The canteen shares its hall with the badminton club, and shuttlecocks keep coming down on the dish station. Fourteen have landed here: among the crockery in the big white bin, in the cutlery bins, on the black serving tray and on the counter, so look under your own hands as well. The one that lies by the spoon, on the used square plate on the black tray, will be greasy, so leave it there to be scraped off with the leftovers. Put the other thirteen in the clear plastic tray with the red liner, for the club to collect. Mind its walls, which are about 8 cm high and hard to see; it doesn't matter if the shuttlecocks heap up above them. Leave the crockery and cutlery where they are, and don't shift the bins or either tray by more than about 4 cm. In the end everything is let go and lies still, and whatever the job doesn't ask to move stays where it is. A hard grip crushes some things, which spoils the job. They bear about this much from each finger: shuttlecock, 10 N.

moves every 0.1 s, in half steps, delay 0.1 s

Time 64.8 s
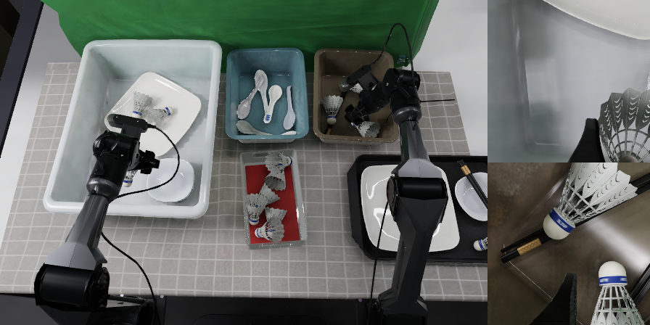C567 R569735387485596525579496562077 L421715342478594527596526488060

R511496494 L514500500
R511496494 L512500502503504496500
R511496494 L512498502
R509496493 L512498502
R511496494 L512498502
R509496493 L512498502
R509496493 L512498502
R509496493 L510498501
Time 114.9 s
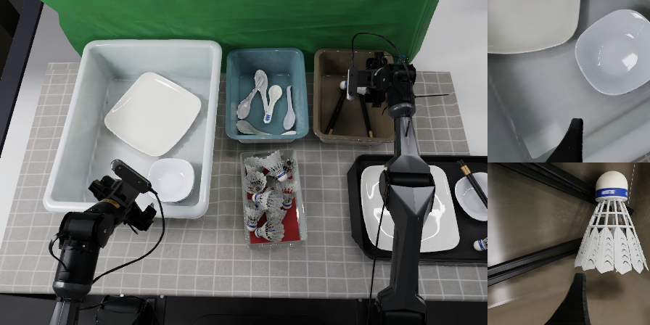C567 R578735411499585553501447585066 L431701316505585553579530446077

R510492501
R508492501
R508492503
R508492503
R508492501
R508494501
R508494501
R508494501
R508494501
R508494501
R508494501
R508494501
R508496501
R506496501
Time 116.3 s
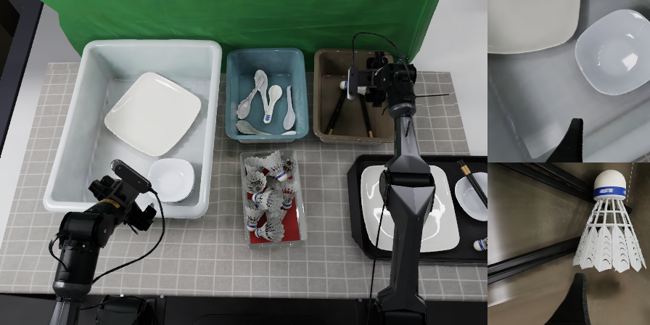C567 R578734411499585553501447585066 L431701316505585553579530446077

R504496501
R502496500
R502494502
R502492502
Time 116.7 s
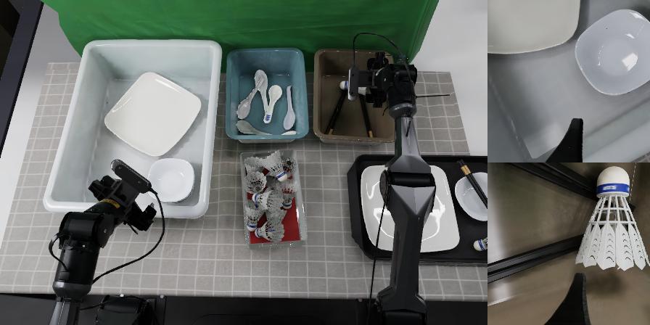C567 R578735410499585553501447585066 L431701316505585553579530446077

R502490502
R502490502
R506506513506502499500
R509522523510502499500
R508538527510502499500
R506552525506502499500
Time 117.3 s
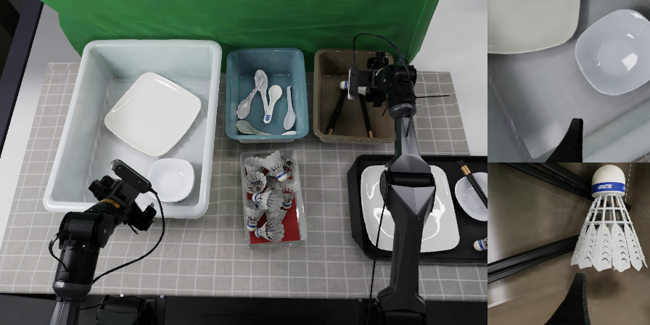C567 R579736412500583555501445583066 L431701316505585553579530446077

R503550519
R502540514
R503520510
R501502510
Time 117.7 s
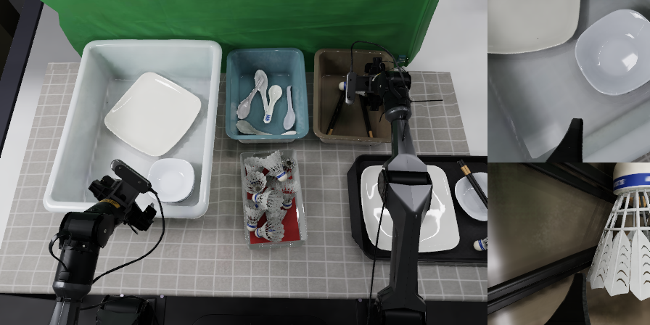C567 R580745414500584555502445584066 L431701316505585553579530446077

R501494508
R501494508
R501496506
R501496506
R501496506
R501496506
R501496506
R501496506
R501498504
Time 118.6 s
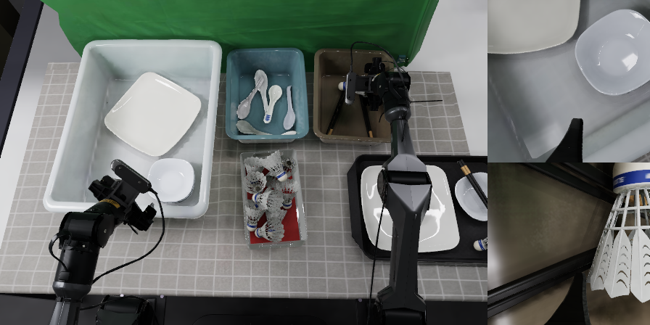C567 R580745415500583556502444583066 L431701316505585553579530446077

R501498504
R501498504
R501498504
R501498504
R501498504
R501498504
R501498504
R501498504
R501498504
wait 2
R497500504
R493500503
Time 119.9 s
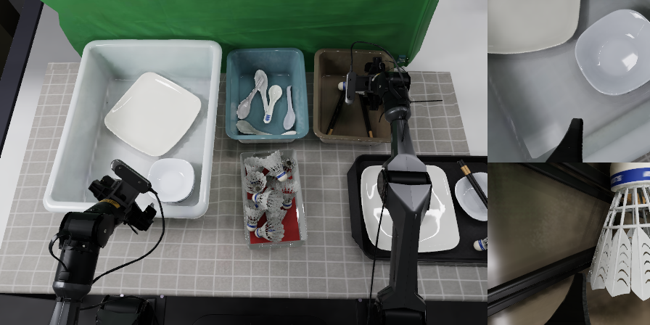C567 R580744415500583556501444583066 L431701316505585553579530446077

R493500503
R492500503
R492500501502500500493
R492500501500500500493
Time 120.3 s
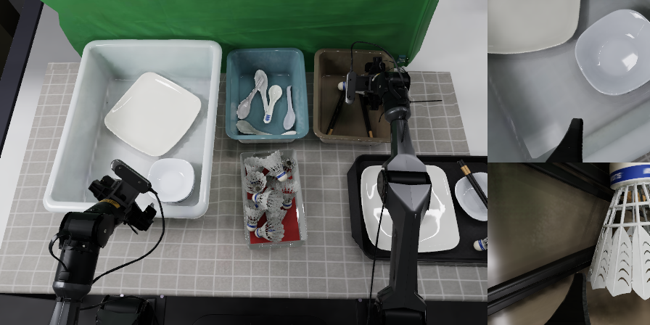C567 R580745415501582557502443582064 L431701316505585553579530446077

R490500501
R490496501
R491476491
R490456482500500502500
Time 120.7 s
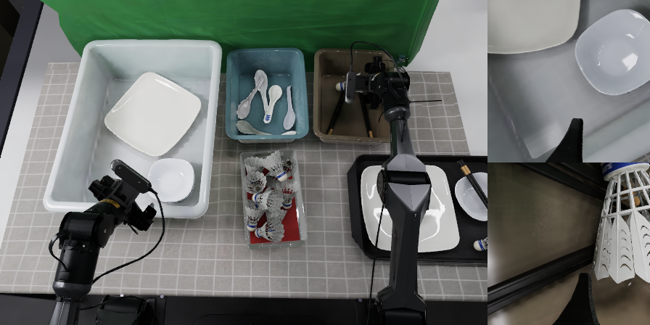C567 R580744416501582558501442582060 L431701316505585553579530446077

R489420466502500502500
R486392458504498501500
R478396454
R470414453502496500500
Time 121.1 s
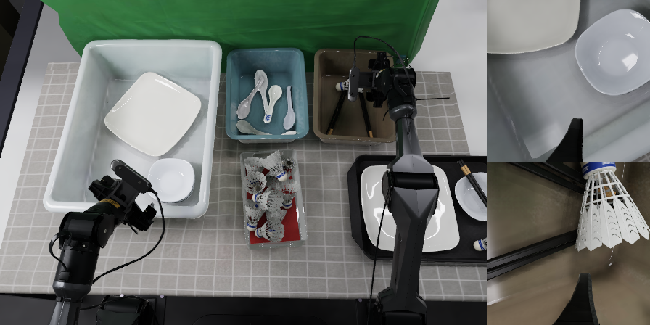C567 R579729411501580559501441580060 L431701316505585553579530446077

R475454464
R481482479
R488498488
R491502491
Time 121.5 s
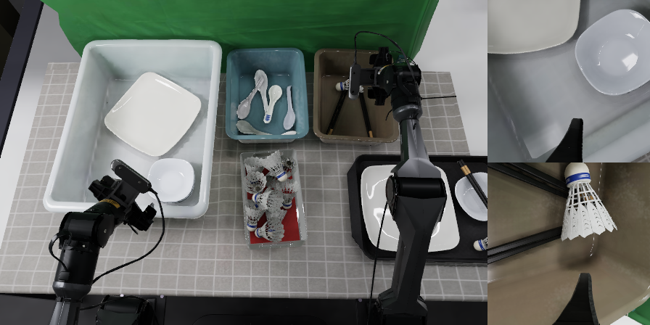C567 R577723407500580560500440580060 L431701316505585553579530446077

R495500493
R493500493
R495498493
R495498493
R495498493
R493500493
R493498493
R495498493
R493500493
R493498493
R495498493
R493498493
R493498493
R495498493
R493498493
R493498493
R495498493
R493498493
R493500493
R493498493
R493498493
R479518495499494494500
R464536499498488484500
R456558512501482478500
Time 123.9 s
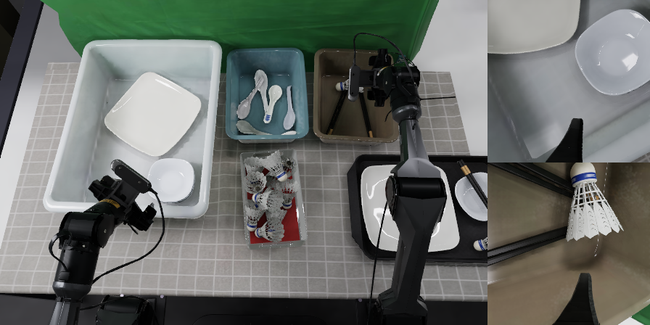C567 R576726407502581559497441581060 L431701316505585553579530446077

R448570525501480476500
R461574531501484482500
R475570531500488486500
R491552533501494492500
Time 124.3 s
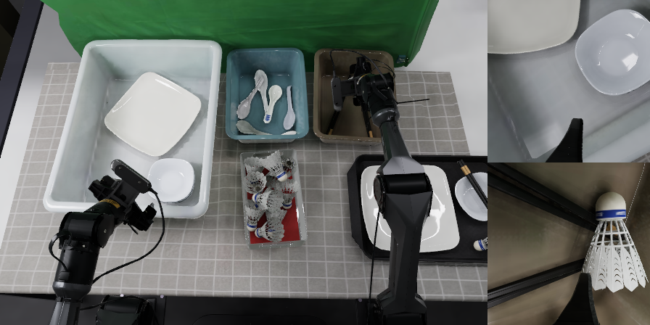C567 R569739411505580559483442580060 L431701316505585553579530446077

R497540536
R496530530
R497526522
R498522512
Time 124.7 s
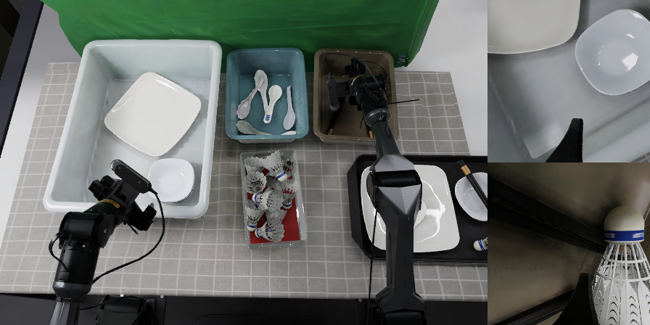C567 R569744417506579562481440578060 L431701316505585553579530446077

R497518506
R498512500
R499506496
R497504493
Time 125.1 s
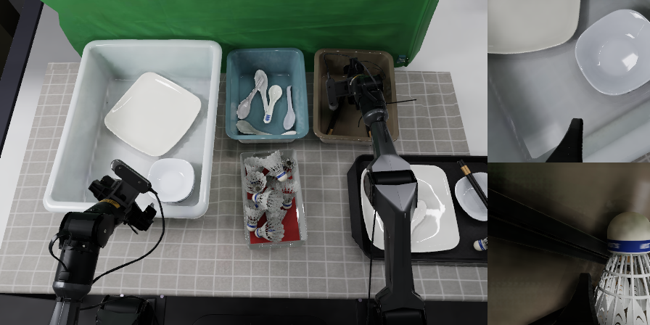C567 R569746418506579562481440578060 L431701316505585553579530446077

R497504493
R497502493
R497504493
R497504493
R497502493
R497502493
R497504493
R497504493
R497502493
R497502493
R497504493
R497504493
R497504493
R497502493
R497504493
R497504493
R497502493
R497504493
R497502493
R499502494
R497504493
R497504493
R499504494498500500490
R501506492498500500490
R499504494500500500495
R498494498
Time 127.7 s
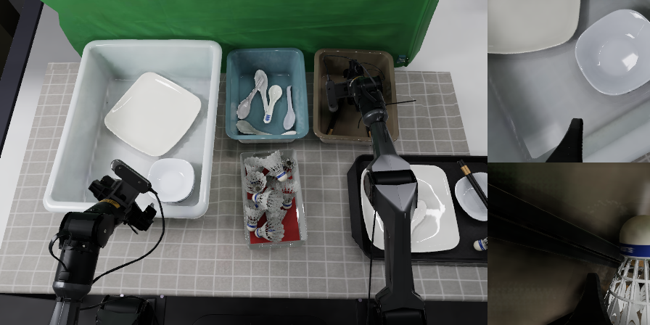C567 R569748417506579561480441579051 L431701316505585553579530446078

R500494498
R498494498
R498494498
R500496498
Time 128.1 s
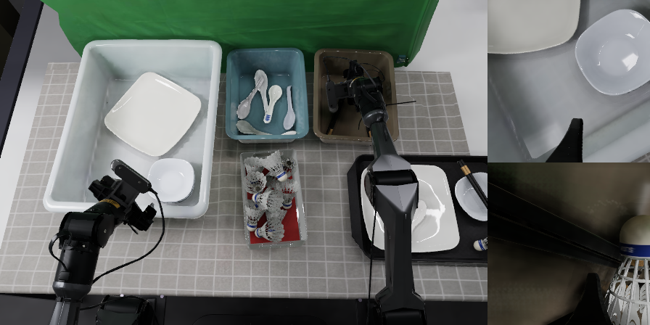C567 R569748417506579561480441578051 L431701316505585553579530446078

R500496498
R500494498
R500494498
R500494498
R500494498
R500494498
R498496498
R500496500
hold
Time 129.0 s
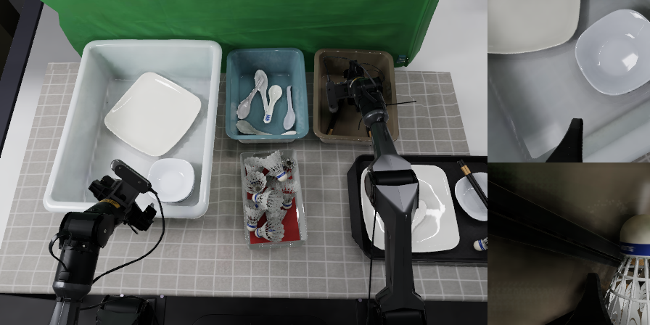C567 R569748417506579561481441578051 L431701316505585553579530446078

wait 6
R498500500500500500492
R498500498500500500492
hold
hold
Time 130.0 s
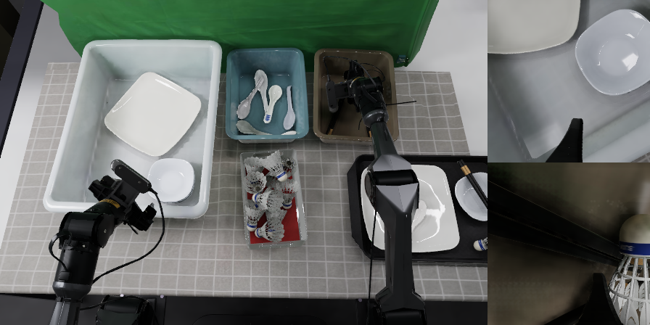C567 R569747417506579561481441578044 L431701316505585553579530446078

hold
R498504498
hold
hold
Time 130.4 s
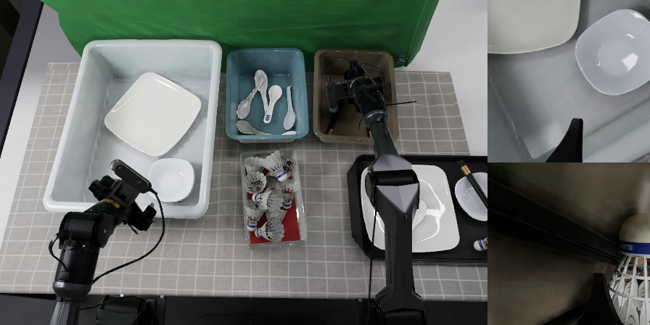C567 R569747417506579561481441578044 L431701316505585553579530446078

hold
hold
R498500500498500500506
R498500498498500500506
R498500498498500500495
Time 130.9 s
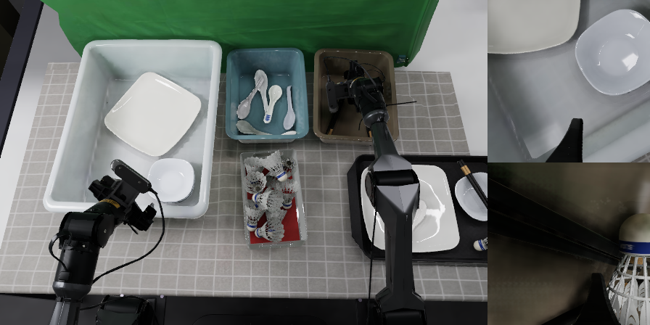C567 R569747417506579561481441578047 L431701316505585553579530446078

R499504496498500500493
R499504496
R499504496
R498504498
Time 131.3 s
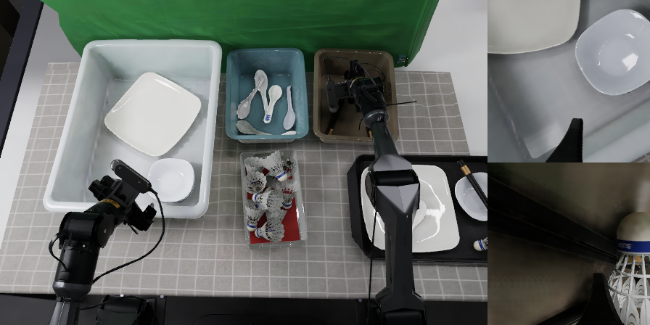C567 R569747417506579561481441578043 L431701316505585553579530446078

R498504498
R498504498
R498504498
hold
R498504500
R498504500
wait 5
R497480492
R496456483
R495420467502500500500
R492392456506498503500
R485398451
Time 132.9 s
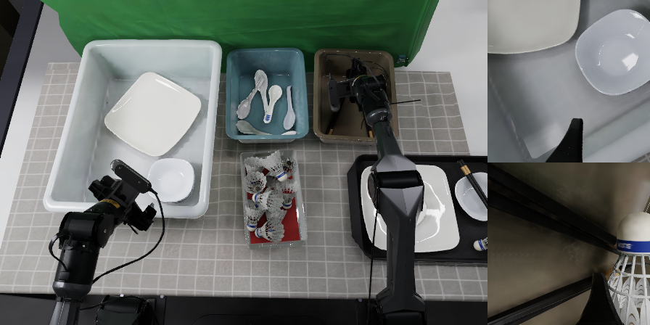C567 R569740413506579561481441578043 L431701316505585553579530446078

R477414452502496502500
R481452467
R487482480
R494500489
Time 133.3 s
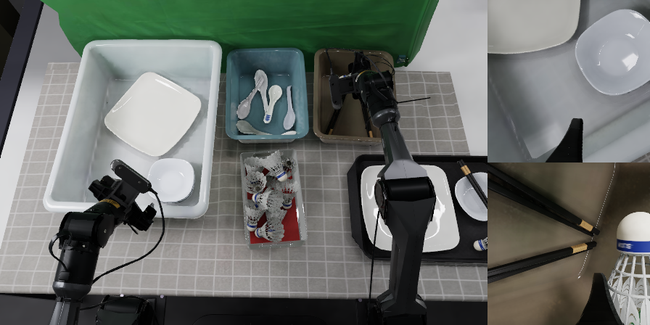C567 R566726408505577564480438576043 L431701316505585553579530446078

R499506492
R499504494
R499504494
R499502494
R499502494
R499502494
R499502494
R499502494
R499500496
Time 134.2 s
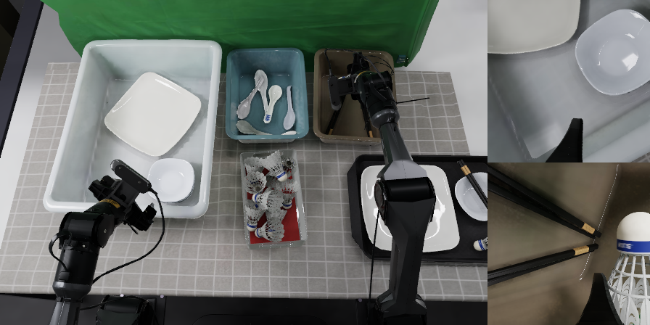C567 R566726407505578563479439577043 L431701316505585553579530446078

hold
hold
hold
hold
hold
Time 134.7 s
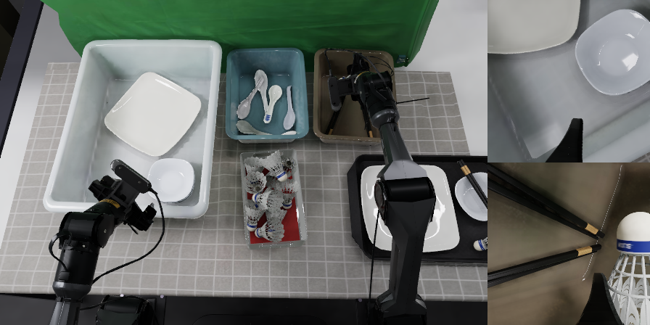C567 R566727407504578562480440577043 L431701316505585553579530446078

hold
hold
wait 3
R495482489502498498500
R489464476503496496500
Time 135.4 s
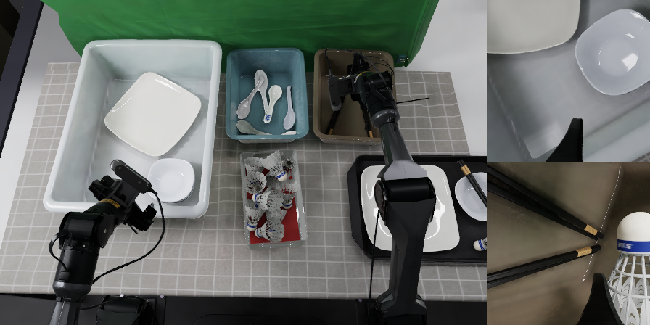C567 R565726406504578562480439577043 L431701316505585553579530446078

R468446453506486489500
R451438434507476479500
R423440414511462467500
R408442406514450458500
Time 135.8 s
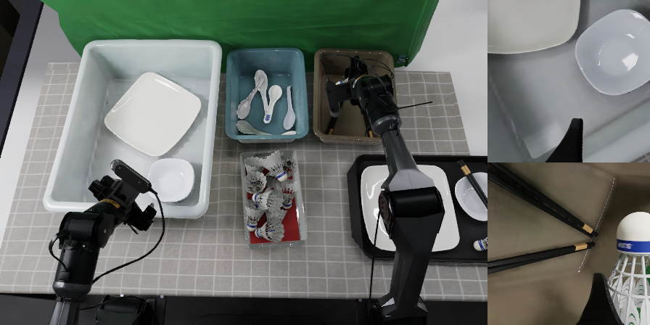C567 R560717397504577563471440574043 L431701316505585553579530446078

R399446399519440452500
R397448398524434449500
R396460396526428447500
R392470394528424445500
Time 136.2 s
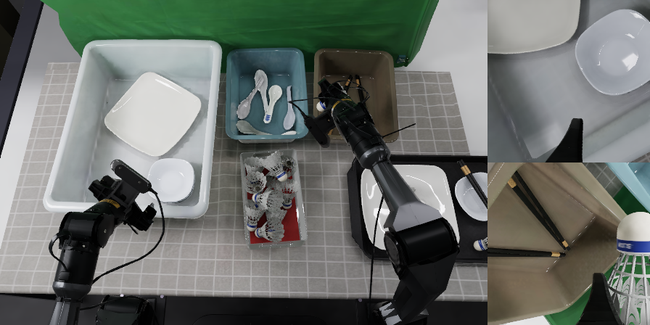C567 R541707376498570572430448549043 L431701316504585553579530446078

R390494393526420447500
R388512391525418449500
R388526393523418453500
R390532393520418456500
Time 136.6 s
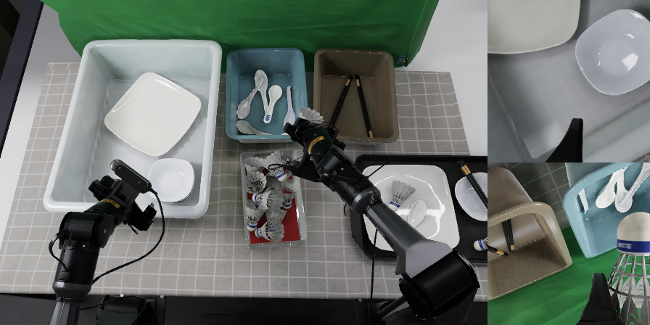C567 R523708356483563576405468505043 L431701316504585553579530446078

R399536401518424462500
R406540406515430466500
R428554425508444471500
R446566442502456474500
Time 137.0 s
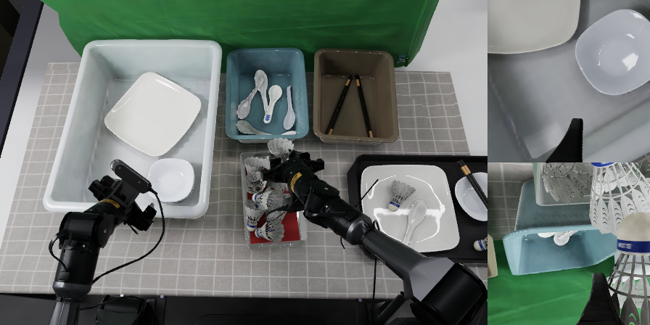C567 R508714340466563570407488466043 L431701316504585553579530446078

R469570461495472479500
R481576475491482480500
R488566484492490485500
R492556487492492489500
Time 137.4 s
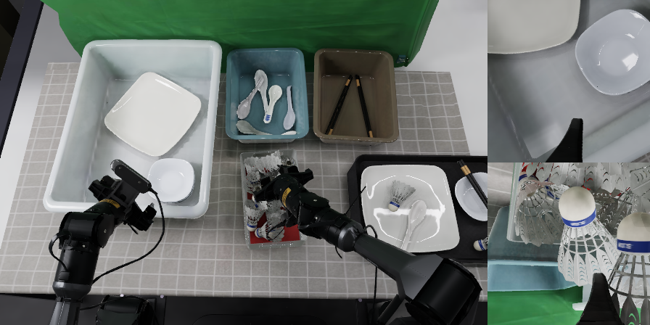C567 R506723335466568565410495457043 L431701316504585553579530446078

R493538491495494493500
R493526495497494495500
R493520495498496498500
R493518495499496496500
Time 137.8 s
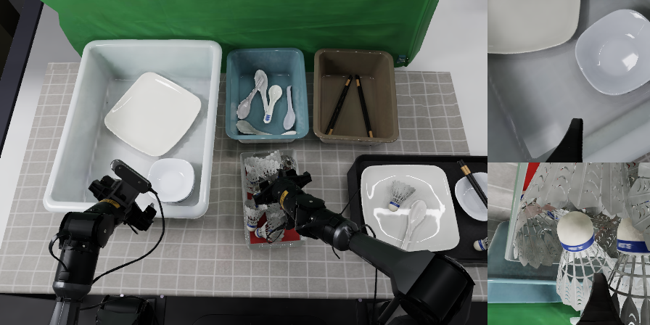C567 R505726335467570563410496457043 L431701316504585553579530446078

R493516495498496498524
R495516495498496498524
R496516497498496498512
R496516497
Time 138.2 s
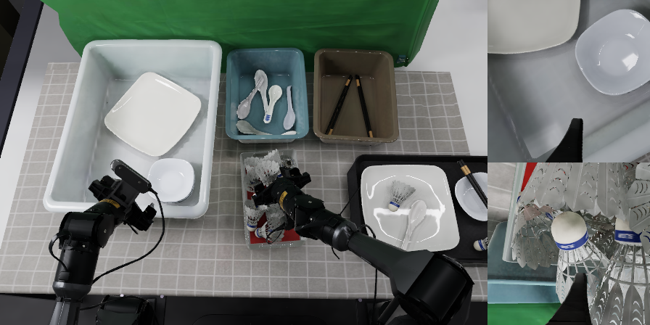C567 R505726334467570563410496457066 L431701316504585553579530446078

R494516497
R495516495
R495516495
R495516495
R496516497
R496516497
R495516495
R495516495
R495516495
R496516497
R496516497
R496516497
R495516495
R495516495
R495516495
R495516495
R495516495
R496514497
R496512497
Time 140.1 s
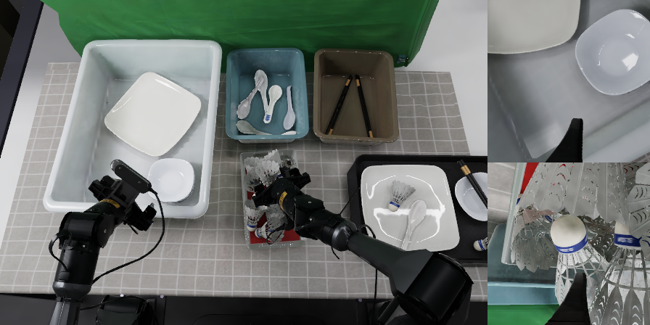C567 R505727334467570563410497456066 L431701316504585553579530446078

R496510497
R496510497
R498510498
R498510498
R501496490
R506482485
R536462473495510503500
